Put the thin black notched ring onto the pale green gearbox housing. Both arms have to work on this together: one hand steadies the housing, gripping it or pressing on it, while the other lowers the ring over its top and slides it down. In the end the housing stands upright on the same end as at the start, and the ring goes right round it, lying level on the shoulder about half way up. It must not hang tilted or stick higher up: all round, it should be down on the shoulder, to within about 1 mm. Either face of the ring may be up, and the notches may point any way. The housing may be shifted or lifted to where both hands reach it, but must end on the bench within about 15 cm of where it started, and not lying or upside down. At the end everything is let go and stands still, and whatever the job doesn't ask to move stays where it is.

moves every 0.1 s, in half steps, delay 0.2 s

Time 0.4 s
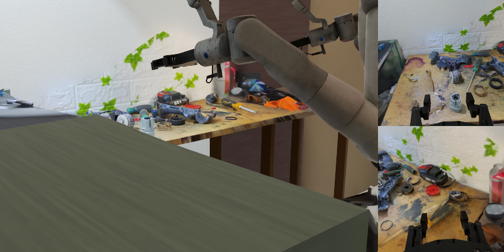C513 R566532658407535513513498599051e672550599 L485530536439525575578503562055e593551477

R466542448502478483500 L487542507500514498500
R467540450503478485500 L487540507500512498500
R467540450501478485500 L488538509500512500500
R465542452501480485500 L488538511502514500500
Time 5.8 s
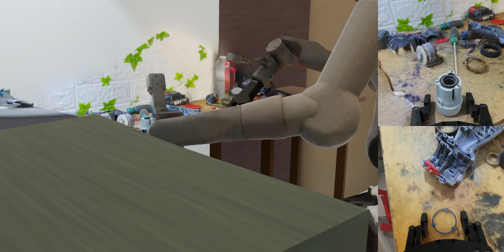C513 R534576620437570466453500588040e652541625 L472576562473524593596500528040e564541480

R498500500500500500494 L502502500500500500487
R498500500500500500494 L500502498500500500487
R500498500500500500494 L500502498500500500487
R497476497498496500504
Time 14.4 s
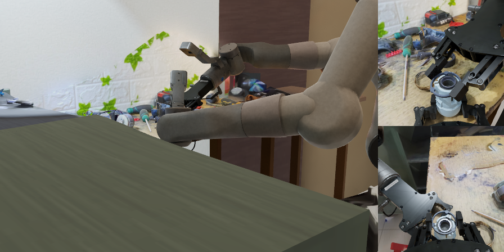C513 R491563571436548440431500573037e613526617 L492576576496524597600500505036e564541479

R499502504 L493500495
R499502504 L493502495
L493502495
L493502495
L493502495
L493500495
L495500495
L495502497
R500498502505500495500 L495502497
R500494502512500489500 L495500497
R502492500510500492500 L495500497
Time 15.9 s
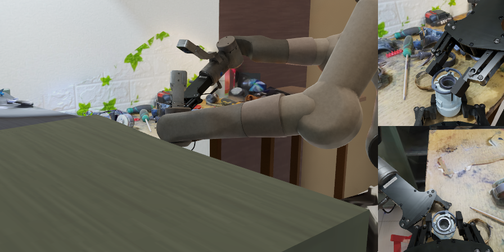C513 R491562572439555443431499573037e611523618 L492576576495524597600500505036e564541479

hold
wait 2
R502504500498500500500
R502506500495500503500
R502508500491500508500
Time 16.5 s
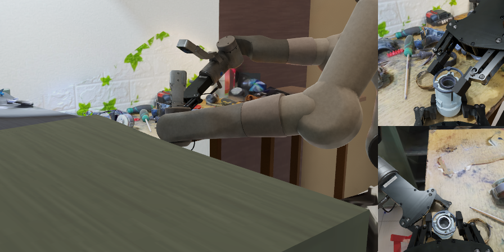C513 R491562572439555443431499573037e612524618 L492576576495524597600500505036e564541479

R502508502491500508500
R500510502491502508500
R500512502491502508500
R502508502493500504500e505502505
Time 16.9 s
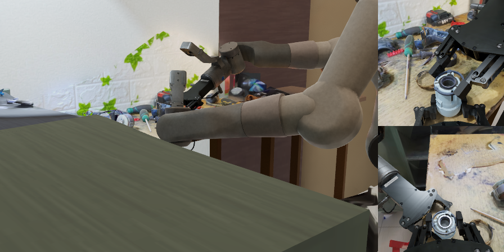C513 R491564572436548440431498573037e613526618 L491576576495524597600500505036e564541479

Re500496508
hold
hold
hold
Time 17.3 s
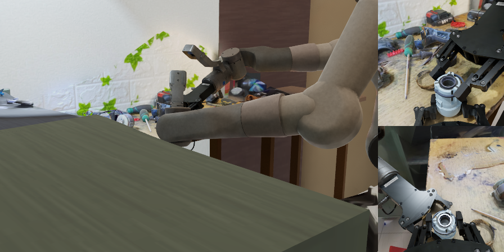C513 R492564572435544439432500573037e614527618 L491576576495524597600500505036e564541479

R500508502500504502500
R498514502498506502500
R500518500497506503500
R500516500497506503500
R500514498496506501500
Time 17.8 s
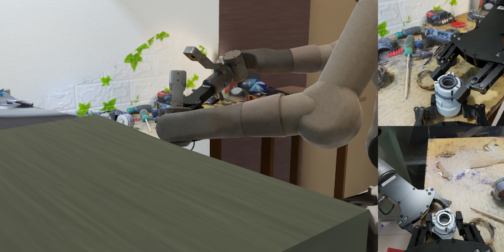C513 R491567572432543441434499575037e616528618 L491576576495524597600500505036e564541479

R500510498497504503500
R500510500497504503500
R500510500
R500508498
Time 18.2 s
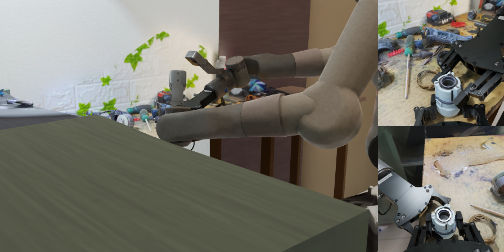C513 R491569572429540442436499577037e617530617 L491576576495524597600500505036e564541479

R500508500e500496508
R502506500e500494508
hold
hold
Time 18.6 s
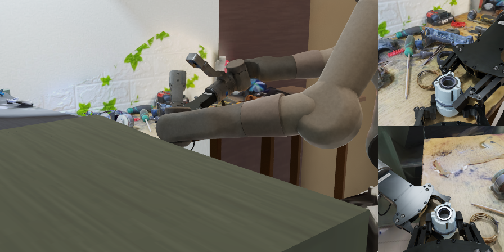C513 R491570572429540442437500577037e617530617 L491576576495524597600500505036e564541479

hold
hold
R500500500500500500514 L500500500500500500519
R500500500500500500508 L500500500500500500519
L502500500500500500515
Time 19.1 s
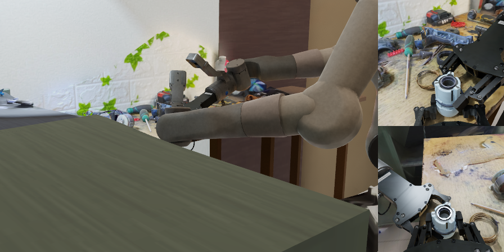C513 R492570572429540442437500577040e617530618 L491576576495524597600500505039e564541479

hold
hold
hold
hold
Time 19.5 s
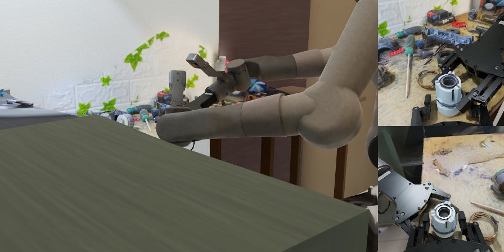C513 R492570572429540442437499577045e618529619 L491576575494524597600500506054e564541478

R505478505503500497500 L503496485
R512458510507500492500 L503490467
R519440522510502490500 L502482454
R522440526510502490500 L503476456
R520444524509500492500 L502478463
R511466514505500497500 L504488479
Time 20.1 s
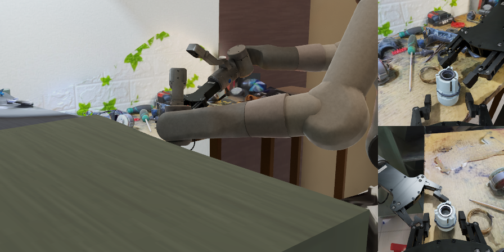C513 R496561575433550445437500578045e619527623 L492572568494524597600500506054e566540473

R521456522509500494500 L505476474
R538442533513500485500 L506458460e502480453
R520448526509500494500 L501472469e498482464
R502476510 L502498491
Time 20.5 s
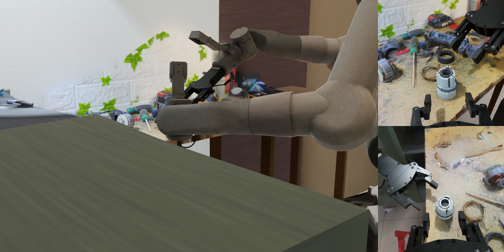C513 R502553580438559449437501578045e620524628 L492566561494523597600500506054e567539468

L505504503
hold
hold
hold
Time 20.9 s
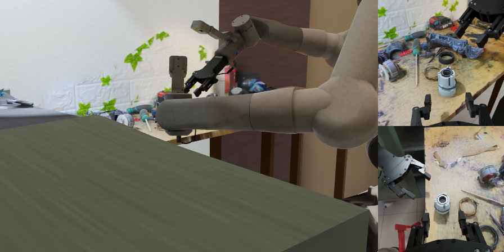C513 R502550581437559449437499577045e621522631 L492565560494524597600500506054e567537465

hold
hold
hold
hold
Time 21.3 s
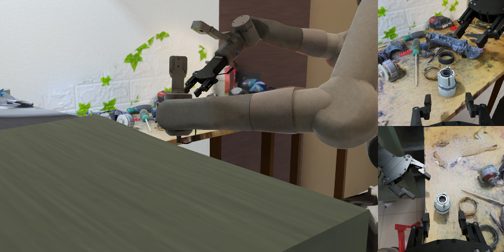C513 R502550581437559450437499578045e621522631 L492566560494524597600500506054e567537465

hold
hold
hold
hold
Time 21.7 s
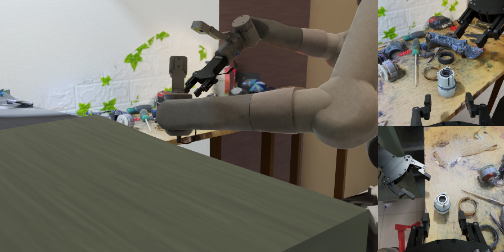C513 R502550581437559450437499578045e621522631 L492566560494524597600500506054e567537465

hold
hold
hold
hold
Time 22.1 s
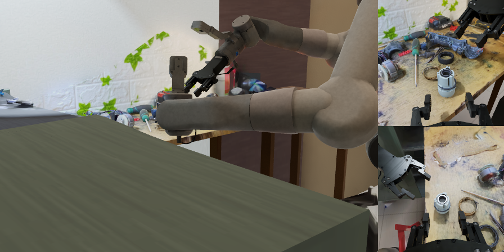C513 R502550581437559450437499578045e621522631 L492566560494524597600500506054e567537465

done
